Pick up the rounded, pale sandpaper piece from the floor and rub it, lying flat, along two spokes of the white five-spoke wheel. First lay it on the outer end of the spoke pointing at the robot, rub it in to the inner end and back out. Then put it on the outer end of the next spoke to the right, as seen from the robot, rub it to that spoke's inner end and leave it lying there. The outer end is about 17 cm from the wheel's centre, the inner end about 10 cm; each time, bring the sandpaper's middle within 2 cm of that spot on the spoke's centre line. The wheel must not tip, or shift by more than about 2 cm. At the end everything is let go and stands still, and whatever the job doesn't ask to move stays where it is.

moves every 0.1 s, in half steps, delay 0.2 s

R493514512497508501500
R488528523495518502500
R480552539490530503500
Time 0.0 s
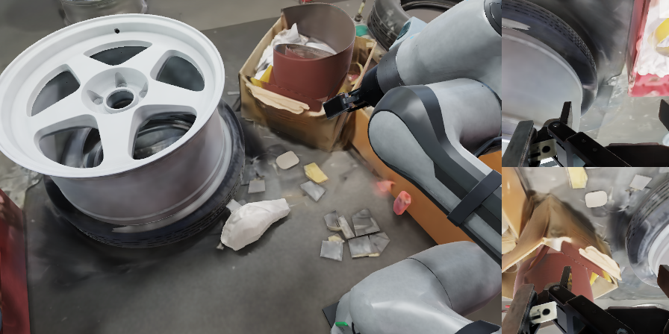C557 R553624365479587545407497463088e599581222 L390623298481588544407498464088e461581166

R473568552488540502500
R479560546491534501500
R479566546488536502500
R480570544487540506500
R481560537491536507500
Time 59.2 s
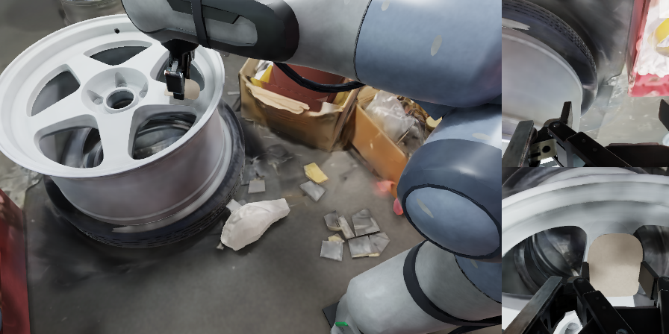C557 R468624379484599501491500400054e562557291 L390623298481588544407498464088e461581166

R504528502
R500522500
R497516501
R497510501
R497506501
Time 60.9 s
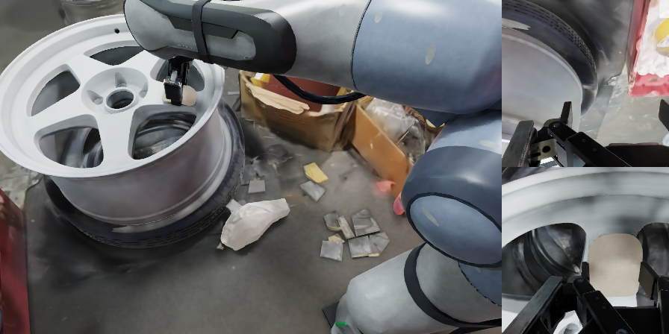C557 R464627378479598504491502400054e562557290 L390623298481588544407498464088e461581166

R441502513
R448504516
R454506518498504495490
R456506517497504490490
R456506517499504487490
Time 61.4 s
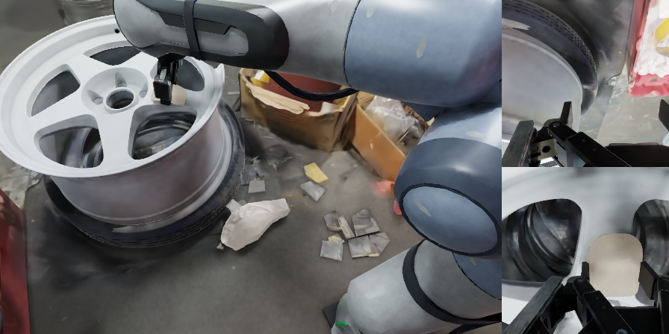C557 R459626378477597502492501400054e560558293 L390623298481588544407498464088e461581166

R462506515498504488490
R467506517497504486490
R474508517497504486490
R478506517499504487490
R478506517499504491490
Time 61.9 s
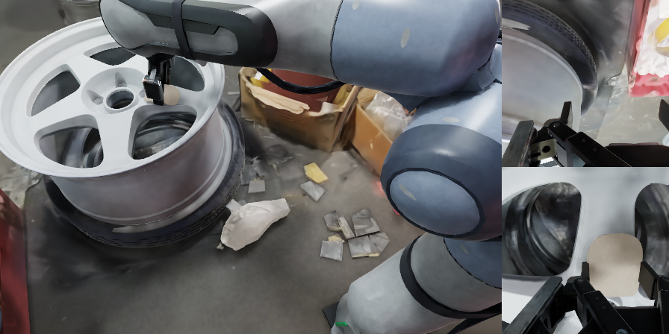C557 R456627378482598502492501400054e558559297 L390623298481588544407498464088e461581166

R481506516499504493490
R481506514500504494490
R483506515500504494490
R482506512
R482504512
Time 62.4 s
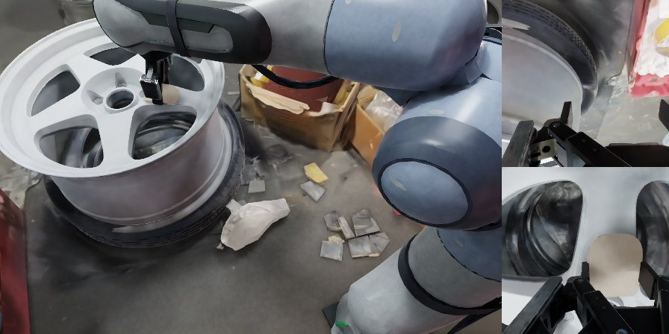C557 R455627379486599502492501400054e557561300 L390623298481588544407498464088e461581166

R485504511
R491504507
R497504503
hold
R503504499
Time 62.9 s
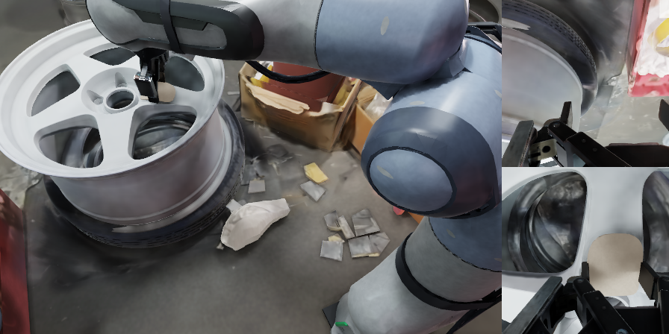C557 R453627380487599502491500400054e555562303 L390623298481588544407498464088e461581166

R503504499
R503504499
R503504499
R503504499
R503504499
R503504499
R503504499
R503502499500500500522
R503500499500500500522
R503490499500500500534
R503478499500500500529
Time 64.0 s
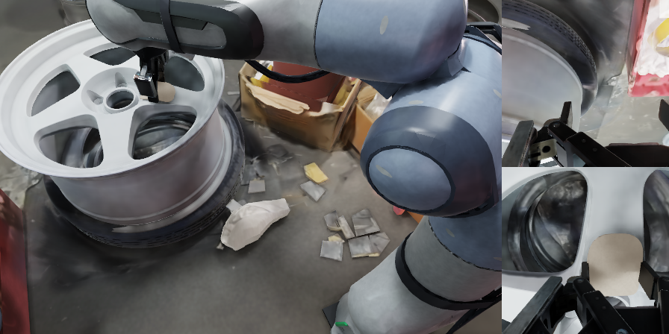C557 R453627380487599502491500400059e555562304 L390623298481588544407498464088e461581166

R507446499502500501515
R510420497
R526392495
R541374489
R565370483
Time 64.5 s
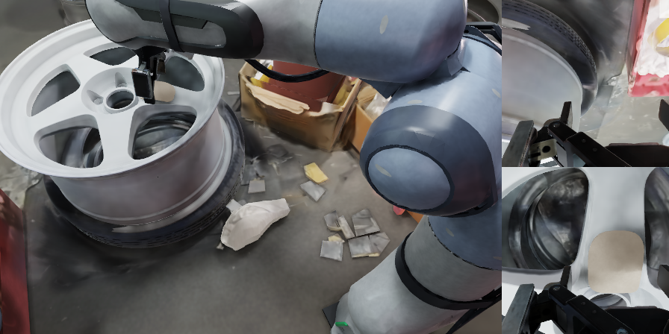C557 R453622381486599502491501400088e556562303 L390623298481588544407498464088e461581166

R583374477
R588394475
R584412469
R561438471495496502500
R542458472494494504500
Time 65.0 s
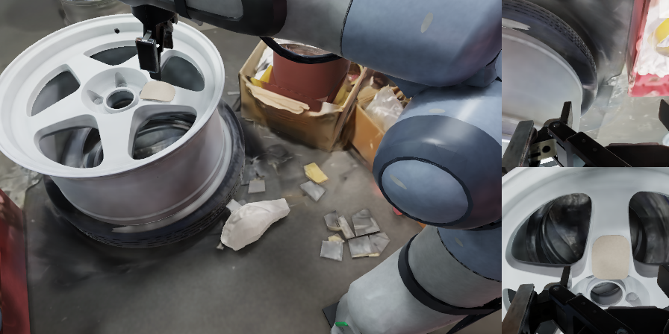C557 R463606381488599505488503401088e558560299 L390623298481588544407498464088e461581166

R526474472494494504500
R519482473492494503500
R519482475494494504500
R519478475494494504500
R519478480497494503500
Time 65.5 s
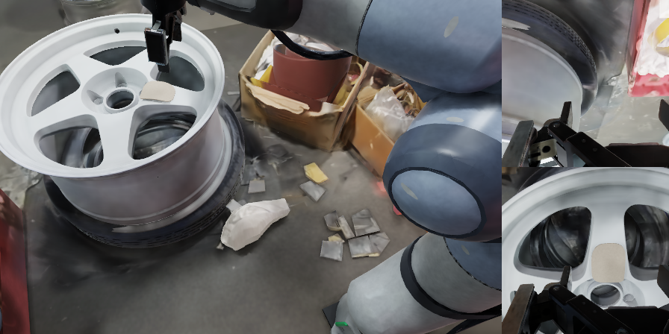C557 R465605380488599504488502401088e559559296 L390623298481588544407498464088e461581166

R515482484
R509490489
R502498494
R498504499
R497506503
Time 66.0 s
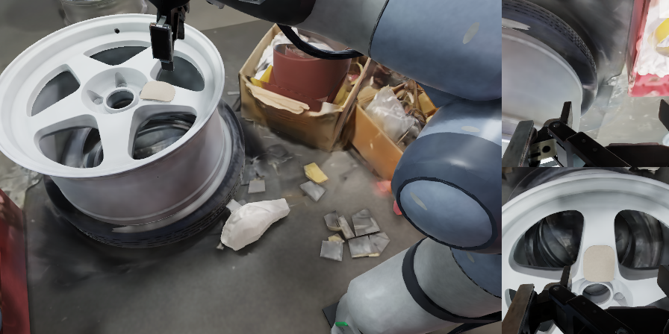C557 R468601377486599502491501400088e561558293 L390623298481588544407498464088e461581166

R496504505
R495502507
R493500506
R493500506
R493500506
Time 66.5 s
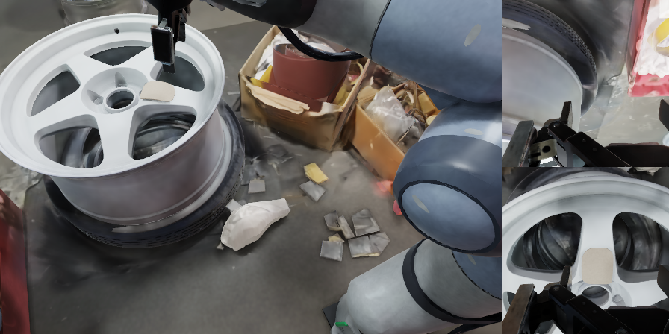C557 R468602377487599502491501400088e561558293 L390623298481588544407498464088e461581166

R493500506
R493500506
R493500506
R494498504
R494498504
R495496502
R496496500
R498498499
R498498499
hold
